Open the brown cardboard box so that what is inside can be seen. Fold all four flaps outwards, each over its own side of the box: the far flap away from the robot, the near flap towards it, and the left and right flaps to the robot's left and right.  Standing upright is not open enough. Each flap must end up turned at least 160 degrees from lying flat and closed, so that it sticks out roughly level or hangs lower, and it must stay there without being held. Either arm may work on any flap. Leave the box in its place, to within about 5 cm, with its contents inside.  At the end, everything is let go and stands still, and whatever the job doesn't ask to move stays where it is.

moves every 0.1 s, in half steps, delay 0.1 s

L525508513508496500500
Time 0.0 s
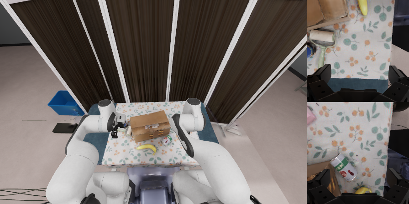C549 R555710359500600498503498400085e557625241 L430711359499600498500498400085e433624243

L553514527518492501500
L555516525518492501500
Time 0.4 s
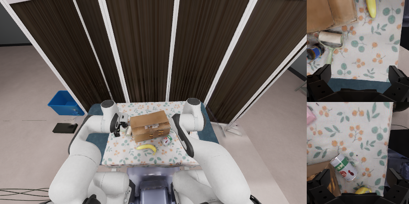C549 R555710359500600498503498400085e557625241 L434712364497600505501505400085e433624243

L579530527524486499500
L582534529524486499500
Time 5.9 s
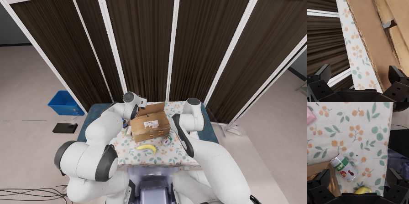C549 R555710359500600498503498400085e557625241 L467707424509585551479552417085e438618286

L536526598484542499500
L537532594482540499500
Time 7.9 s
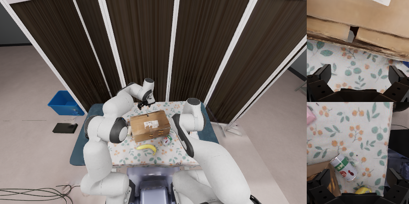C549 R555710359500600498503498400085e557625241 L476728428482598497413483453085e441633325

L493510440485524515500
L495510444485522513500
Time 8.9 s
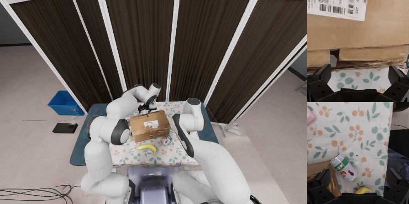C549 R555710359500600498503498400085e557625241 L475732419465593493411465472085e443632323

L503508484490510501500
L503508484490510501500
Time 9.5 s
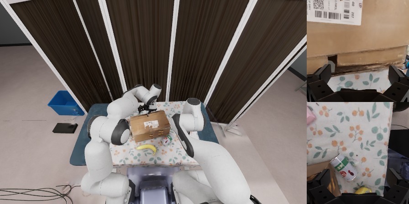C549 R555710359500600498503498400085e557625241 L475733417463593491410462477085e444632324

hold
hold
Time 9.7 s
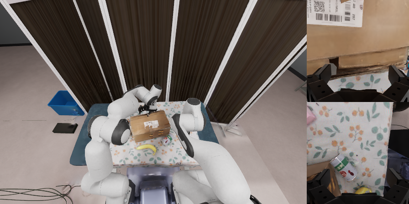C549 R555710359500600498503498400085e557625241 L475733417463593491410462478085e444633324

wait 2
L496512504498498502500
L492528506498498506500
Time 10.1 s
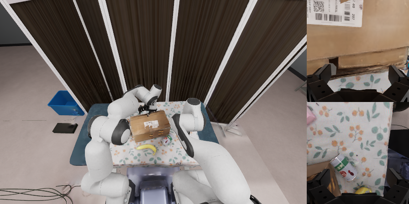C549 R555710359500600498503498400085e557625241 L475734417463592491410462478085e444633324

L490536505497498510500
L490540503497500512500
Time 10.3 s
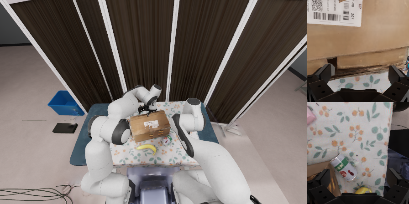C549 R555710359500600498503498400085e557625241 L474735417463592490410461478085e444633324

L490536503497500514500
L490528501499498514500
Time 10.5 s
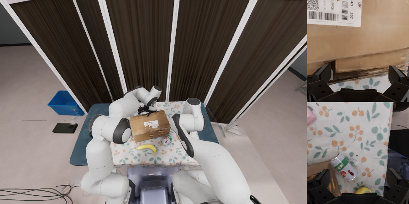C549 R555710359500600498503498400085e557625241 L473738416461591489411459480085e445634326

L490522501501498514500
L488516503501496516500
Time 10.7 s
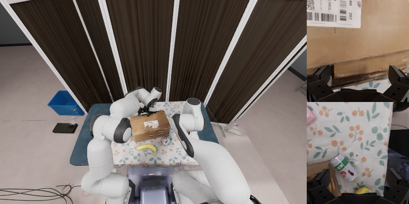C549 R555710359500600498503498400085e557625241 L472741416458590488412456481085e445635327

L486510503501496520500
L484506503501496522500
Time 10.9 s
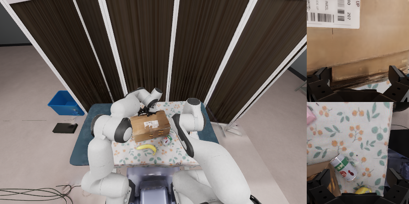C549 R555710359500600498503498400085e557625241 L471742415456589487413454482085e446636328

L486498505501496524500
L490490507500496528500
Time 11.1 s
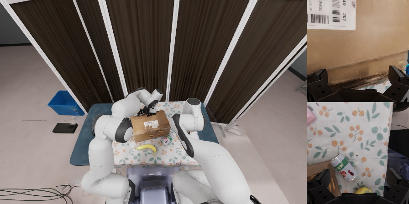C549 R555710359500600498503498400085e557625241 L470742414452587486415450482085e447637328

L488478507501496522500
L487468509501494516500
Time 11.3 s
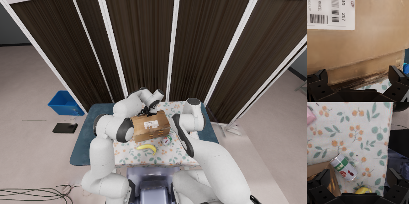C549 R555710359500600498503498400085e557625241 L470742414448584486418446483085e448637329

L483452509503494510500
L480436507504496508500
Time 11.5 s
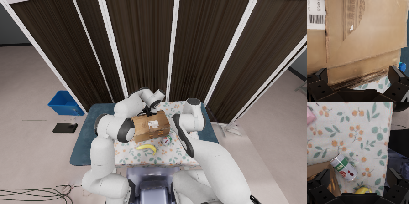C549 R555710359500600498503498400085e557625241 L470740414445582485419443483085e449638329

L470420504504496506500
L462404498504498504500
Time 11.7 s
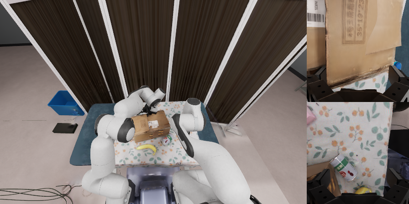C549 R555710359500600498503498400085e557625241 L469737415445582485420442482085e449638329

L446392491
L433388484
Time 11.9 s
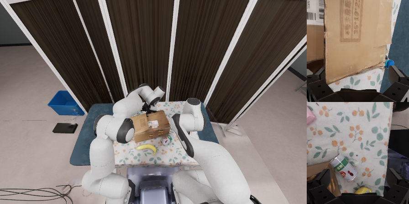C549 R555710359500600498503498400085e557625241 L466729415443581485421441481085e448635326

L411392475
L394398462
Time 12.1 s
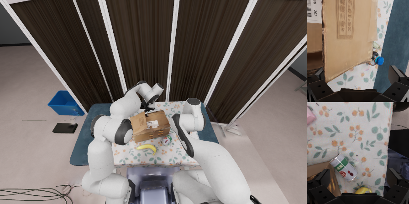C549 R555710359500600498503498400085e557625241 L462723415443581485421441481085e446633324

L389422452
L393444442
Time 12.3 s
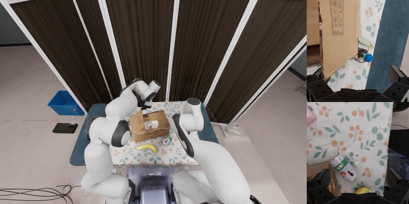C549 R555710359500600498503498400085e557625241 L455716415443581486421441481085e444630319

L407462441
L415484439
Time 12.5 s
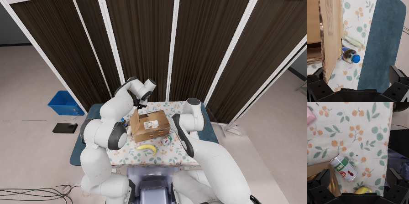C549 R555710359500600498503498400085e557625241 L446711412442580485422440481085e441627315

L419498441
L421504441
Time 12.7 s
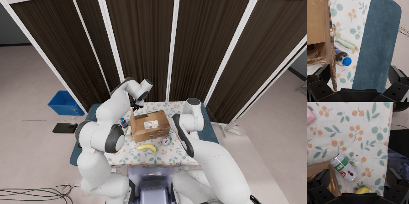C549 R555710359500600498503498400085e557625241 L438709408442580484422440481085e439624309

L419516439
L419524439
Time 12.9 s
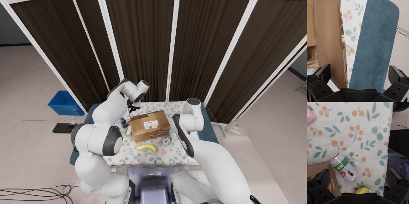C549 R555710359500600498503498400085e557625241 L434710405442580484422440481085e438622306

L423528442
L427538444
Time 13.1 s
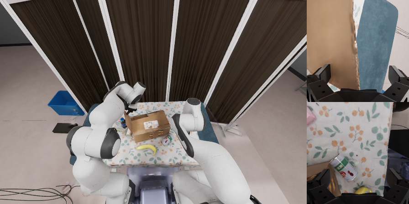C549 R555710359500600498503498400085e557625241 L428712402443580483422440481085e437621303

L431546446506504498500
L439546452506504500500
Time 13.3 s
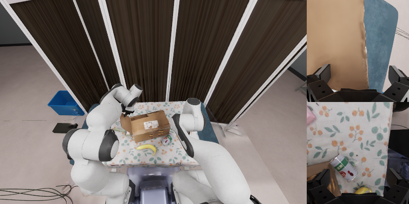C549 R555710359500600498503498400085e557625241 L423715398444581483421441481085e435620300

L442556459506504498500
L446564463506504496500
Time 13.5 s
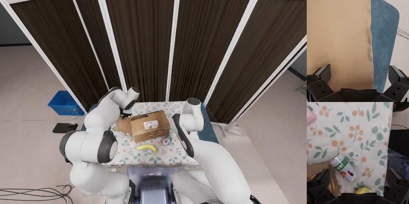C549 R555710359500600498503498400085e557625241 L418719395444581483421442481085e435619298

L454560471508504494500
L459566478509504488500
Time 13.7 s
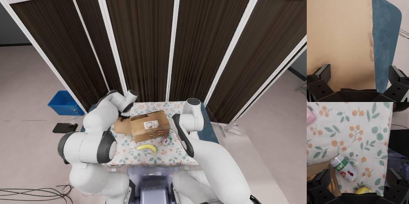C549 R555710359500600498503498400085e557625241 L414726393446582483420443481085e434619297

L465570482511504485500
L475566487511504481500
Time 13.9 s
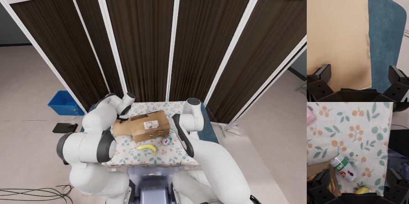C549 R555710359500600498503498400085e557625241 L412730392448584484418446480085e433619297

L485562489511502477500
L494544492511502475500
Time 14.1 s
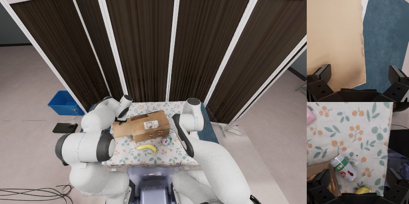C549 R555710359500600498503498400085e557625241 L410736391452586486416450480085e432619297

L504530494512500471500
L520498501510498471500
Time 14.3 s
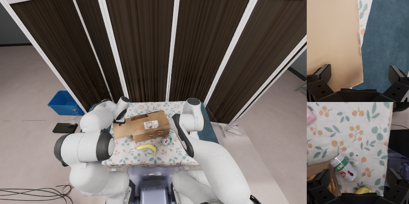C549 R555710359500600498503498400085e557625241 L409740391456589488413455480085e431619297

L532470504510498471500
L555452513512498471500
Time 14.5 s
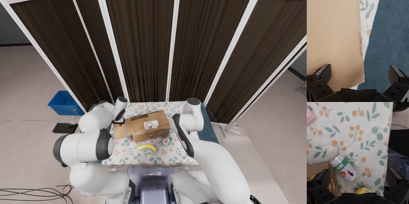C549 R555710359500600498503498400085e557625241 L410741391463592489410461479085e431619297

L575444524514500469500
L586446531514500467500
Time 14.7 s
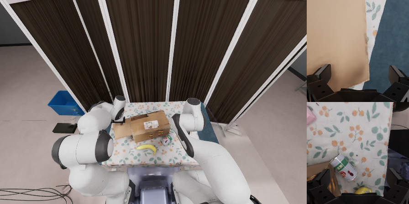C549 R555710359500600498503498400085e557625241 L413738392470595490408468478085e431619295

L596454534514500467500
L600464536512500467500
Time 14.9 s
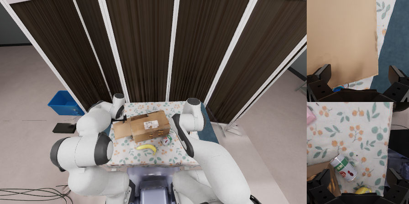C549 R555710359500600498503498400085e557625241 L419735394477597493406476477085e431618293

L602470536512500467500
L602474538512500467500
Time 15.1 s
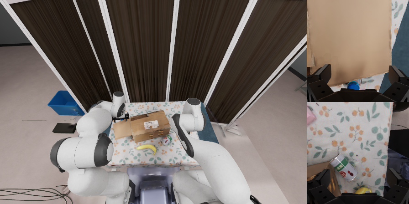C549 R555710359500600498503498400085e557625241 L426733397485599495404485477085e432618292

L602476540512498467500
L600478540512498467500
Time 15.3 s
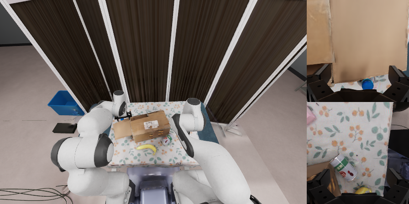C549 R555710359500600498503498400085e557625241 L433731399494600497403493477085e432618292

L600482542510498467500
L600486544510500467500
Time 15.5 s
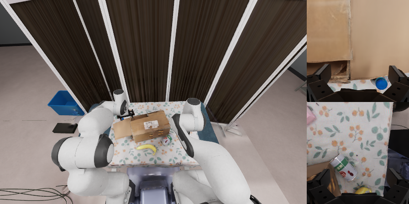C549 R555710359500600498503498400085e557625241 L440729401502600499403502476085e433618292

L599490548510500467500
L601496552510498467500
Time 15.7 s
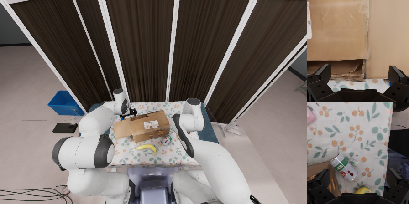C549 R555710359500600498503498400085e557625241 L447727403510599502403510477085e433618292

L603500554510498467500
L601502554510498467500
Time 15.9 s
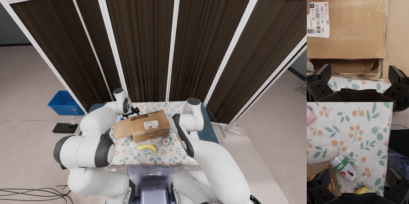C549 R555710359500600498503498400085e557625241 L454727406518598504405519477085e433618294

L601504554510498467500
L601506554510498467500
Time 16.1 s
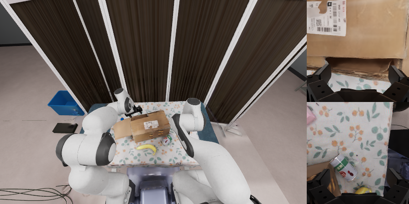C549 R555710359500600498503498400085e557625241 L461726408527596506406527477085e434619296

L601506554510498467500
L597510554508498468500
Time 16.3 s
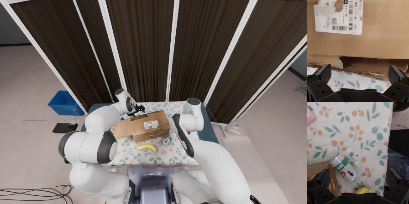C549 R555710359500600498503498400085e557625241 L468726411535594508409535478085e435620298

L587512549508498472500
L575512546507498476500
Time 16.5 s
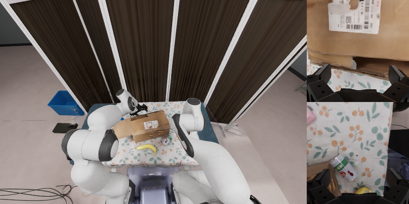C549 R555710359500600498503498400085e557625241 L475727414542590509412543479085e436620301

L564512542507498478500
L552508537505498482500
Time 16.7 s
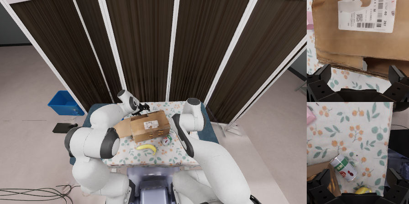C549 R555710359500600498503498400085e557625241 L480728416547588510415548479085e436621303

L538506530505498486500
L532508528505496488500
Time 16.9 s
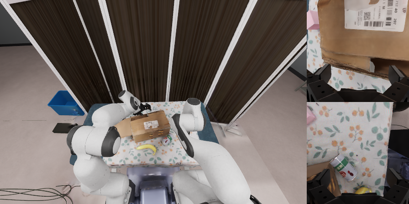C549 R555710359500600498503498400085e557625241 L483728417550586511416551480085e437622305

L529510526505496488500
L527512524505496490500
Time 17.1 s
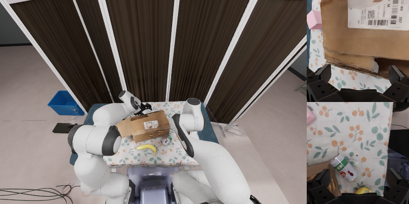C549 R555710359500600498503498400085e557625241 L485729418552585511418553480085e437622307

L527514522505496490500
L527514524505496490500
